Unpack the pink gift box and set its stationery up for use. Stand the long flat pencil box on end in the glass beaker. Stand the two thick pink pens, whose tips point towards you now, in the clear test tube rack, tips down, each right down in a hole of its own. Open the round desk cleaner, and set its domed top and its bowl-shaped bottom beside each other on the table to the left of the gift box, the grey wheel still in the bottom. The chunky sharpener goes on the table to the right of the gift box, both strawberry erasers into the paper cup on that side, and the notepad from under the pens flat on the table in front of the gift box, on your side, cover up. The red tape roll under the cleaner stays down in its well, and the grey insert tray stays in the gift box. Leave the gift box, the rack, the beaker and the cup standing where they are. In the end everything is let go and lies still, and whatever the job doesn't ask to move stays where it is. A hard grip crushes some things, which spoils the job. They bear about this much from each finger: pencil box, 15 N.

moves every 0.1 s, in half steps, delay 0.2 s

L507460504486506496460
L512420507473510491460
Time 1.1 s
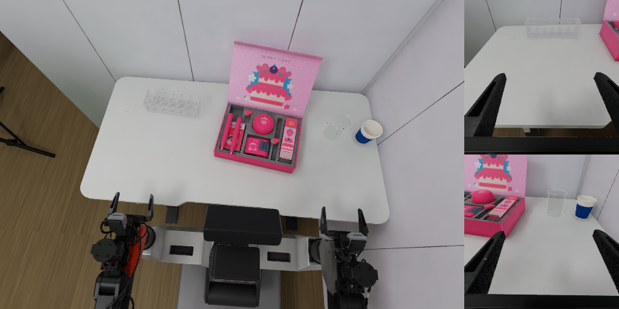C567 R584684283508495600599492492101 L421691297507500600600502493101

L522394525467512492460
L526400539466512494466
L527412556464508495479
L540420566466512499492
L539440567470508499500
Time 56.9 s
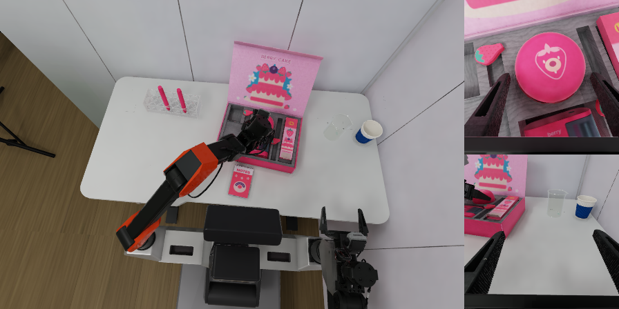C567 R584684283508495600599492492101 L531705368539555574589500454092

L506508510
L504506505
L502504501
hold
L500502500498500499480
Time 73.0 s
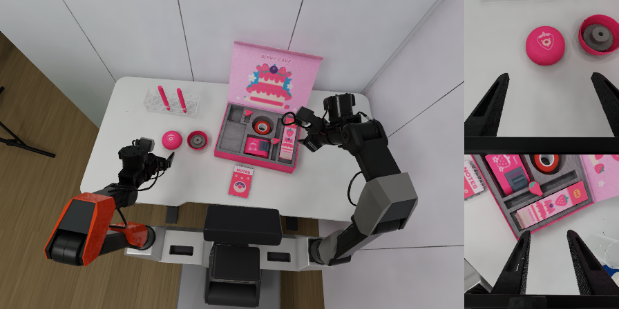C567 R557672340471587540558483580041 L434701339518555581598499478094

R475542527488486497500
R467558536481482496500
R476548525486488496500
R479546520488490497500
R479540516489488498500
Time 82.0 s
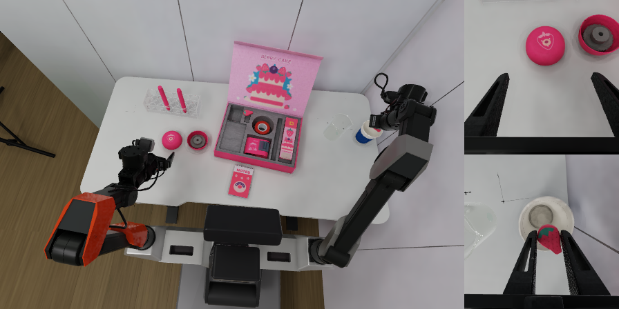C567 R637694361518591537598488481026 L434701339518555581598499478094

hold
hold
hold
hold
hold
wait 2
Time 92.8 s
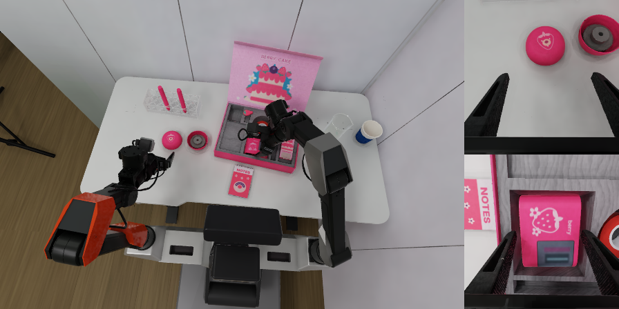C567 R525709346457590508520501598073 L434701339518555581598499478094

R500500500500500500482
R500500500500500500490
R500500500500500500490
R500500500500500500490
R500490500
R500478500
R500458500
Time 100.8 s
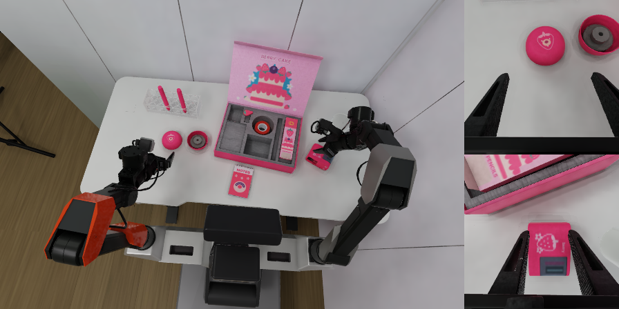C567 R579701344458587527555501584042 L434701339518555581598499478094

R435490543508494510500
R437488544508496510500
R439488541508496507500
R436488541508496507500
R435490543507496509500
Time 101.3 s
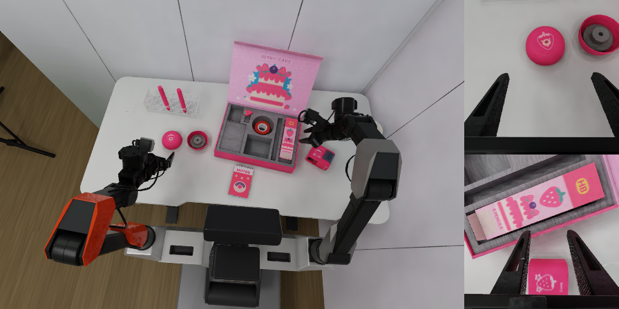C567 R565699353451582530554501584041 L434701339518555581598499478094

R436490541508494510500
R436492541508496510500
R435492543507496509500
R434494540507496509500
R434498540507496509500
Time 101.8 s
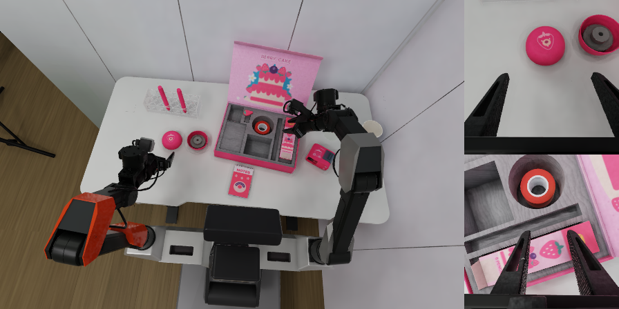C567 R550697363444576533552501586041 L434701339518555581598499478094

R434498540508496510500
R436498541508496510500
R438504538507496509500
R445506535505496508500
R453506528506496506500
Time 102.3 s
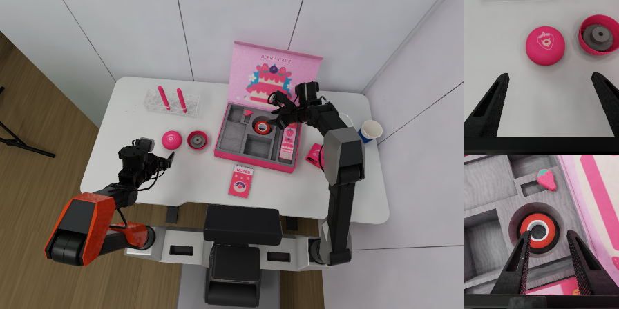C567 R535697373438570535550500587041 L434701339518555581598499478094

R462504522504498505500
R469500517504498505500
R476502514
R482506510
R484508507
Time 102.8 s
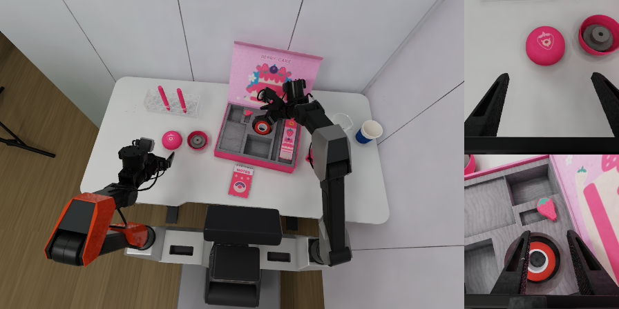C567 R526699379435566536549500587041 L434701339518555581598499478094

R487506506
R487504506
R486504508
R487504506
R492502505
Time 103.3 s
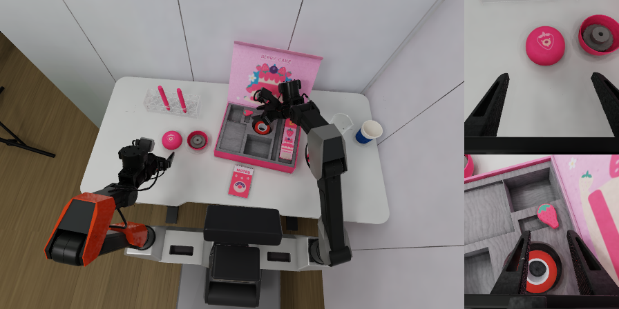C567 R523702380434566536548500588041 L434701339518555581598499478094

R496498502
R498494503
R499494502
R499494502
R499496502
R497496501
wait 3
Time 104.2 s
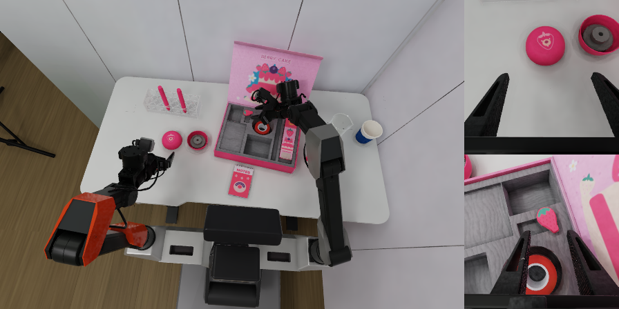C567 R522703381434566536548500588041 L434701339518555581598499478094

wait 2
R491508504500502500500
R481518509500506500500
R476522509
R477526507
R483522509
R488516509
R492510505
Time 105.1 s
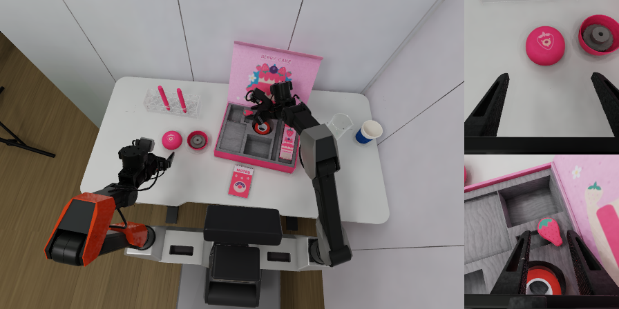C567 R517706383435566538550500586041 L434701339518555581598499478094

R496506502
hold
hold
R500504500500502500475
R500504500500502500475
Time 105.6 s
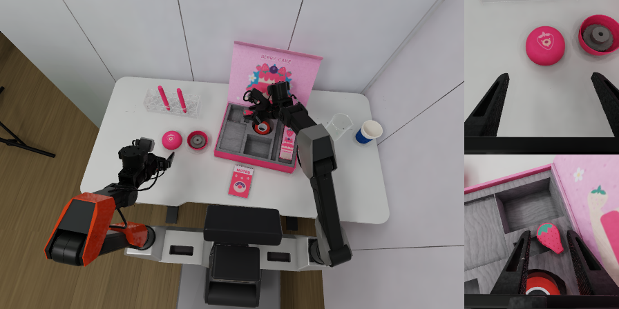C567 R516707384435565538550500586041 L434701339518555581598499478094

R499504497498500499487
R499502497498500499489
R501502498498500499489
R501502498500500500489
R500492500
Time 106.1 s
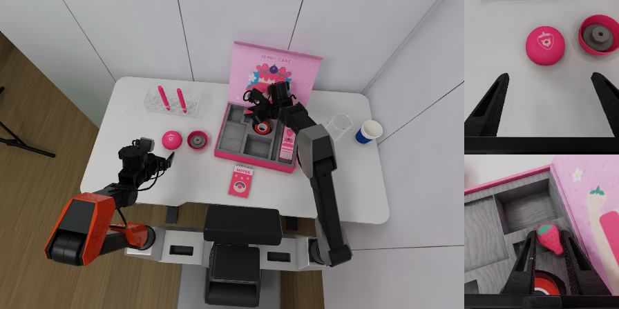C567 R516707384435565539551500586027 L434701339518555581598499478094

R500482500
R500462500
R500448504
R499460506
R499480506
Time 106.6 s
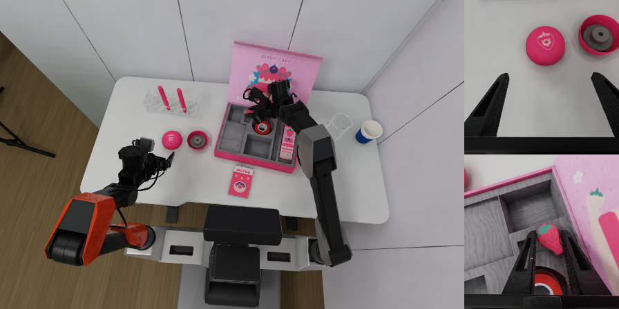C567 R516704383435566537551501586027 L434701339518555581598499478094

R501496503
hold
hold
R501496503
R501496503
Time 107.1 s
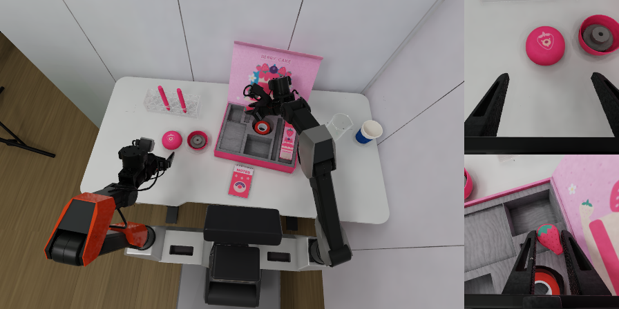C567 R516700384435566538551500586027 L434701339518555581598499478094

R531494495498508499490
R560492489495516497490
R579488484491522495490
R557488494497516498490
R552490491497514498490
R562494486493518496490
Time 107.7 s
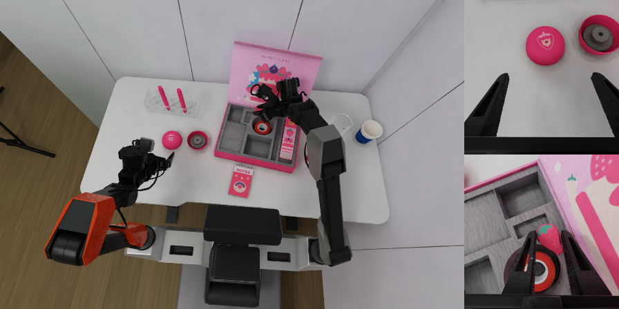C567 R525699382440568542559501581027 L434701339518555581598499478094

R574490481491522495490
R554488490497514498490
R552488491497514498490
R564492487493518496490
R573488483493522496490
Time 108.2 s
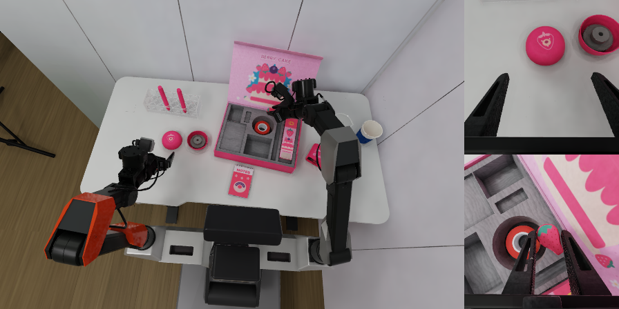C567 R539696380449572547569502572027 L434701339518555581598499478094

R553486489498514496490
R551488488498514496490
R562490486493518496490
R574488481490522497490
R553488492497516498490
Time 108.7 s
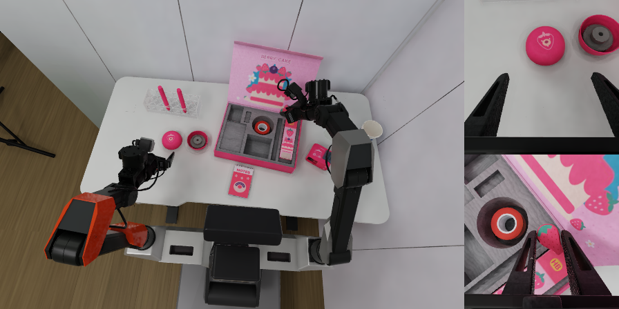C567 R552694377458575551578502562027 L434701339518555581598499478094

R550488490497514498490
R560492484493518496490
R576488482493522496490
R553488489497514498490
R549490487497514498490
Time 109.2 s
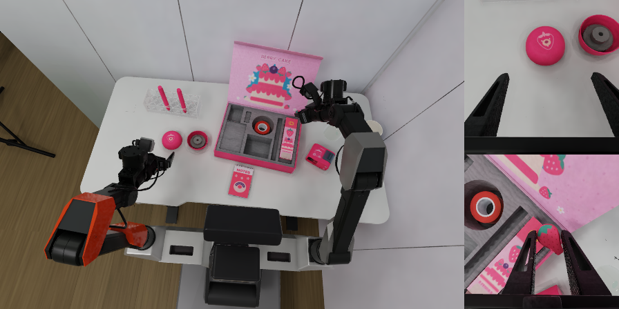C567 R566692374469579552587502549027 L434701339518555581598499478094

R562492486493518496490
R575486484494522494490
R582482488496524495490
R578484486496522495490
R578486486496522495490
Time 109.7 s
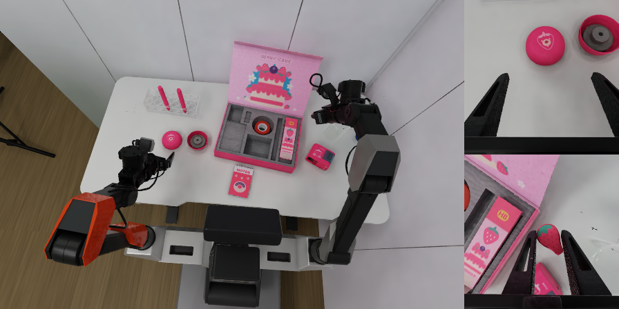C567 R581690371480583552593501536027 L434701339518555581598499478094

R579490484495524497490
R578492486496524495490
R578496486494522494490
R576500485493522496490
R578504486493524496490
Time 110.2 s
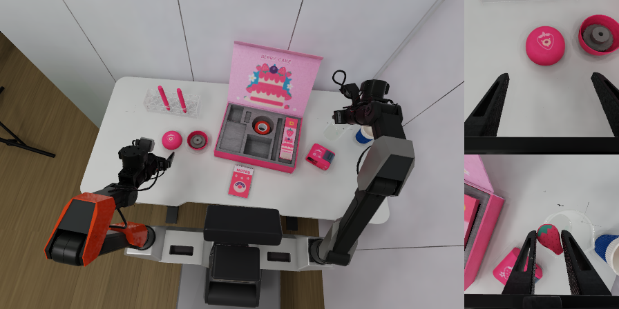C567 R600688367493586551598497518027 L434701339518555581598499478094

R579506484493524496490
R578508486493522496490
R578510486493522496490
R573512487495520497490
R547510491497514498490
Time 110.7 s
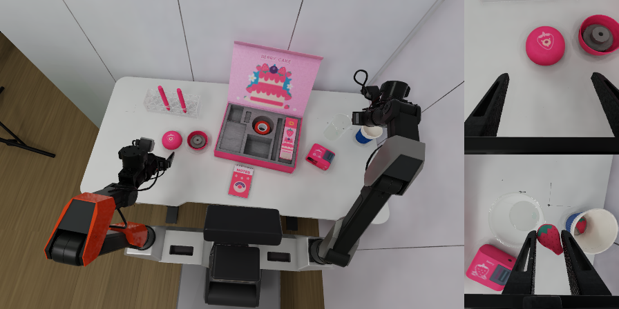C567 R619689364506589545600493499027 L434701339518555581598499478094

R537508492497512498490
R537508492497512498490
R536510494498510499490
R533510492498510499490
R526506495498508499490
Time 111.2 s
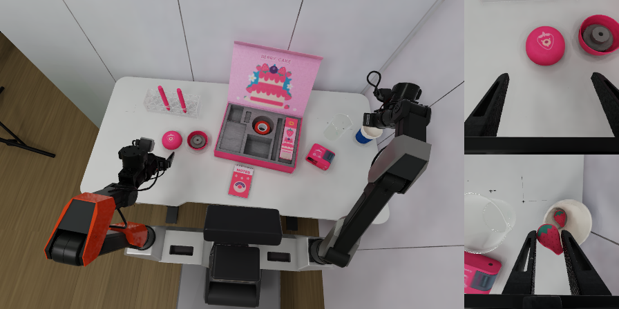C567 R629691362513590541599491488027 L434701339518555581598499478094

R519504495498506499490
R519504495498506499490
R517506494498506499490
R519506495498506499490
R516506496
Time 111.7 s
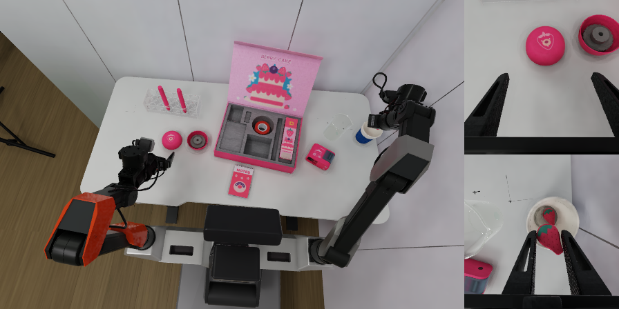C567 R635692361517590539598489483027 L434701339518555581598499478094

R513504498
R506502497
R504500498
hold
hold
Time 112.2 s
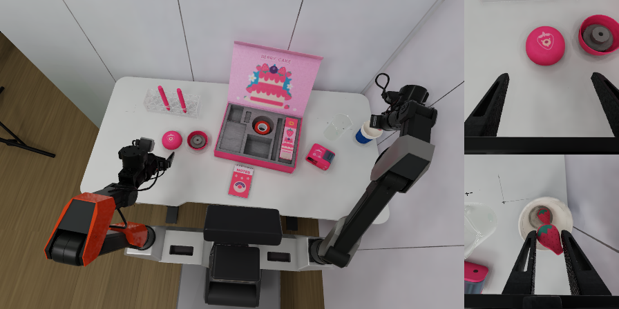C567 R637693360518591538598489481027 L434701339518555581598499478094

hold
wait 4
R501516503499512506490
R501532505496522511490
R504546509494518510490
R505552512493512508490
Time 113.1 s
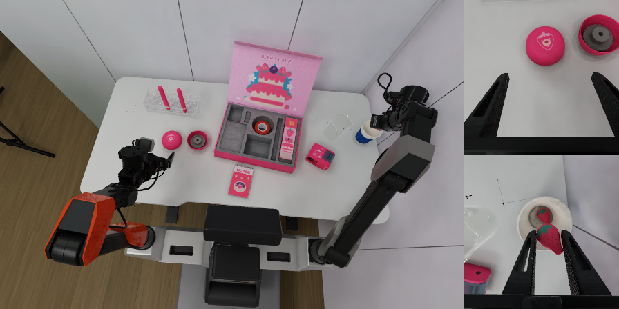C567 R637694360518591537596492475027 L434701339518555581598499478094

R503546511494506506490
R503536511
R504530509496500502490
R501518505
R503516506
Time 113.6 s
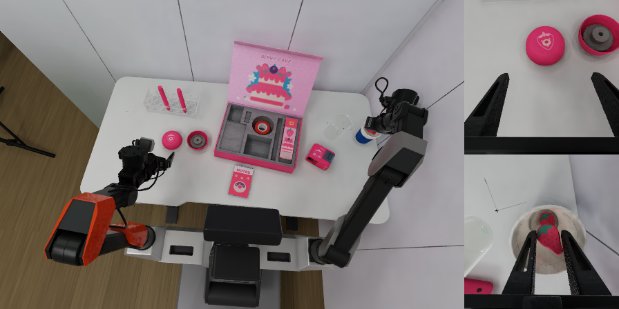C567 R638705362515594531595495468027 L434701339518555581598499478094

R501514505
R501514505497500501490
R501518503
R501518505
R501516505497500501490
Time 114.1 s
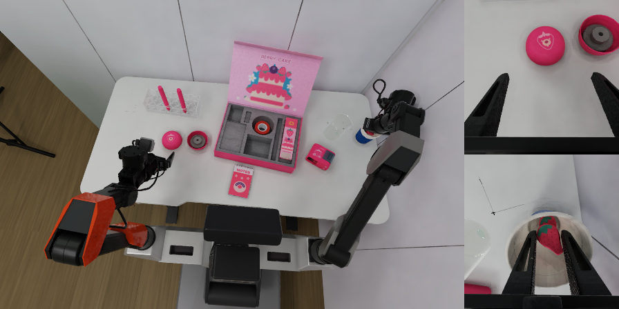C567 R639709363514595529595496468027 L434701339518555581598499478094

R501512503
R502506504
R501502503
hold
hold
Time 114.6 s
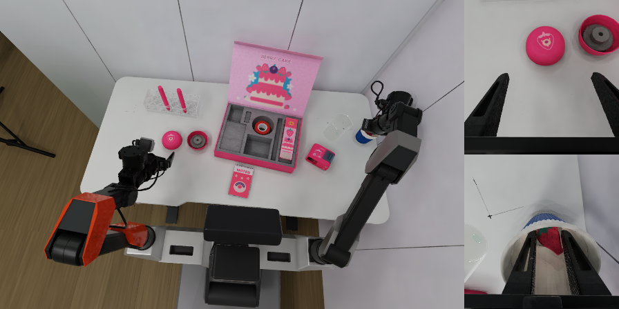C567 R639712364513595528595496469027 L434701339518555581598499478094

hold
hold
hold
hold
R498500499500500500514
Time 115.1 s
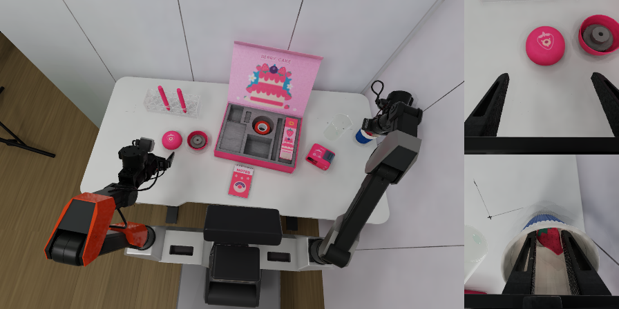C567 R639711364514595528595496468027 L434701339518555581598499478094

R498500499500500500505
hold
hold
hold
hold
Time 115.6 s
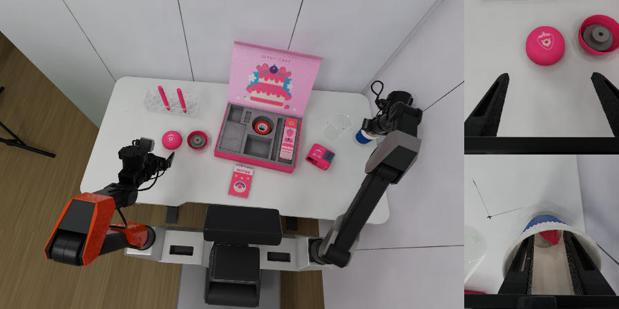C567 R639712364513595528595496468032 L434701339518555581598499478094

R498476496505500499500
R495454492508500498500
R493436489509500496500
R493436489510500494500
R483444485509500496500
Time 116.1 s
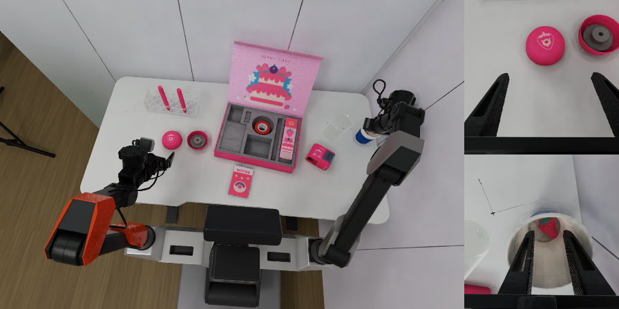C567 R639706363515594531595495468032 L434701339518555581598499478094

R475450483508500498500
R454460480508498498500
R436466478508496498500
R450480482
R450488482503496499527
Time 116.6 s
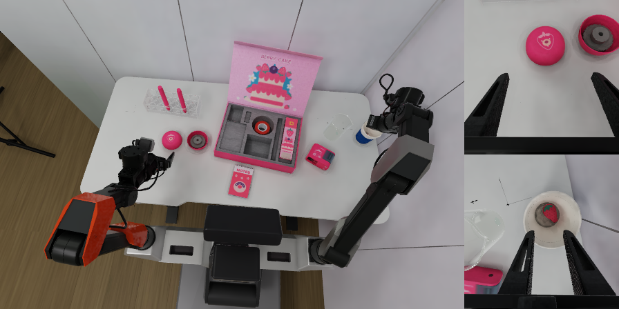C567 R633694359518591538594495467032 L434701339518555581598499478094

R441498479503498499527
R426496472502496501515
R421488477504494500500
R426492475505494499500
R426494472505494499500
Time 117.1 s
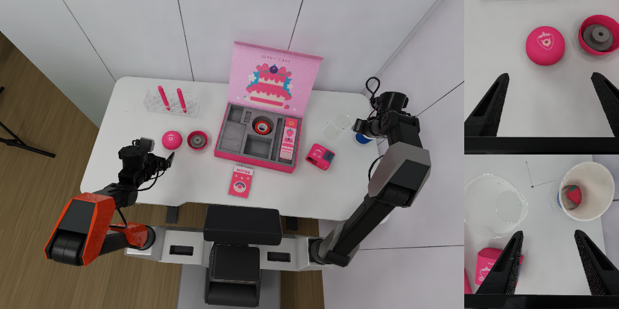C567 R618691354517589542595496468058 L434701339518555581598499478094

R448496481
R450496482503496499500
R439498481504498500500
R425498474504496500500
R447496483503494499500
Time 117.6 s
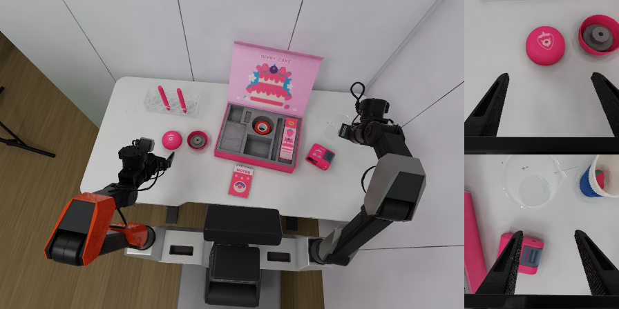C567 R604690349517587545595497470059 L434701339518555581598499478094

R448498481503494499500
R441500479
R424500476504494500500
R448498486504494500500
R450500482503496499500
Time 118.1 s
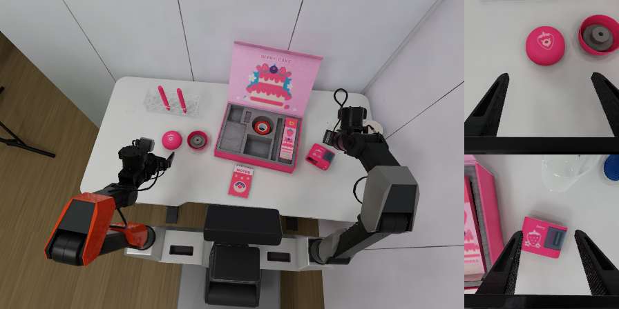C567 R589689344517586549596498471059 L434701339518555581598499478094

R439502481504498500500
R421502477504492500500
R447500483503494499500
R448504486503494499500
R439508485504498500500
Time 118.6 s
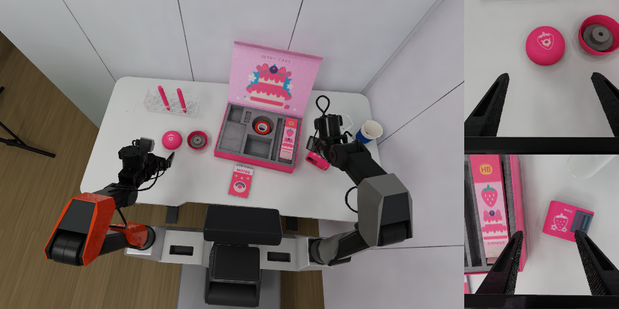C567 R575689339515584552596499473059 L434701339518555581598499478094

R422512479504494500500
R448508486503494499500
R452512490501494498500
R452516495503498499500
R444520492501494498500
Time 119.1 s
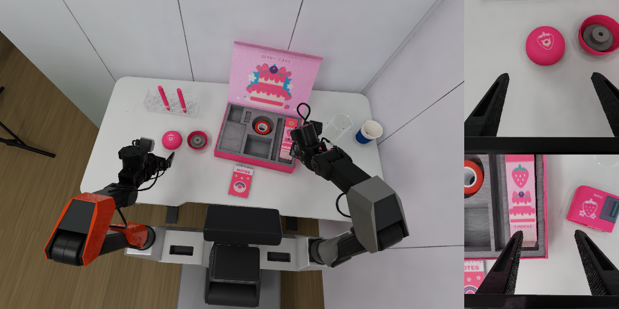C567 R562691336514582556597500475059 L434701339518555581598499478094

R456520492
R464516495501496498500
R479510499
R492512505
R499516509
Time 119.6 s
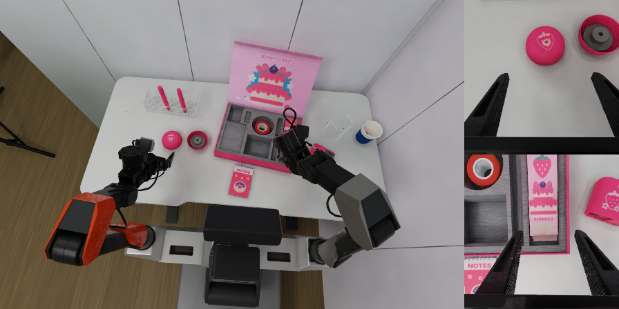C567 R552694334514580558597500476059 L434701339518555581598499478094

R502518508
R503518506
R504516509
R504518509
R503516506
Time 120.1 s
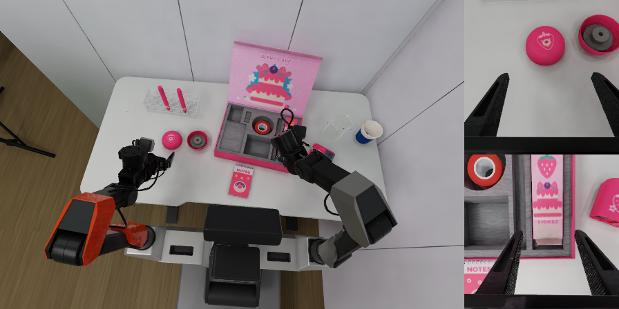C567 R551696336514580558597500476059 L434701339518555581598499478094

R502512504
R502506501
hold
hold
hold
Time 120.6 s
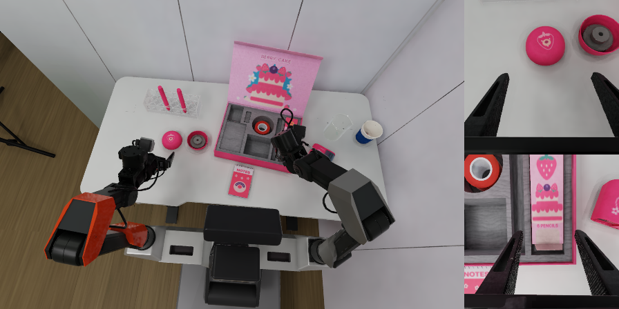C567 R552698337514580558597500476059 L434701339518555581598499478094

hold
R503516511
R504528521
R507534520
R506532517
R505524515
R505520512
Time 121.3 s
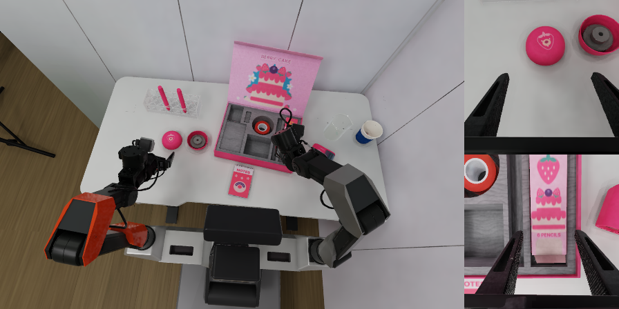C567 R552703341514580558597500477059 L434701339518555581598499478094

R503512506
R501508503
R499504502499500502495
R500502500499500502495
R502500501500500500493
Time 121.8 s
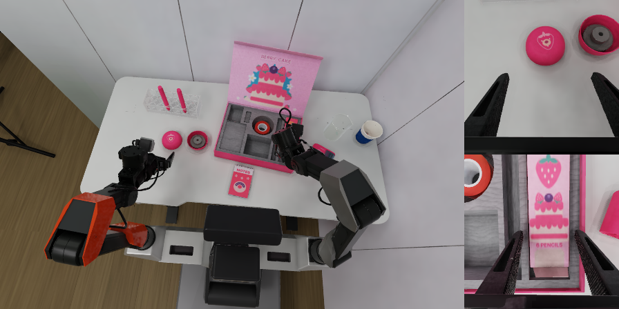C567 R553706343514580558597500477058 L434701339518555581598499478094

R500500500500500500493
R500500500500500500493
R500500500500500500493
R500500500500500500494
R500500500500500500495
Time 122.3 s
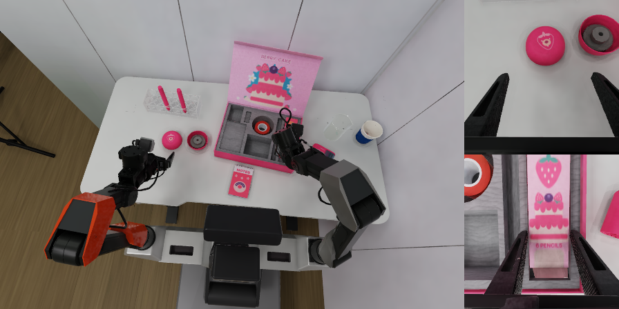C567 R553706343514581558597500477047 L434701339518555581598499478094

R500500500500500500495
R500490500500500500506
R500480500
R500464500
R498448503
R499458506
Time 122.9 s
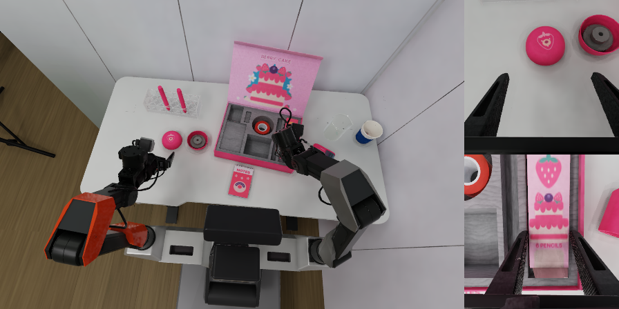C567 R553705342514581556597499477047 L434701339518555581598499478094

R499478506
R499494502
hold
hold
hold
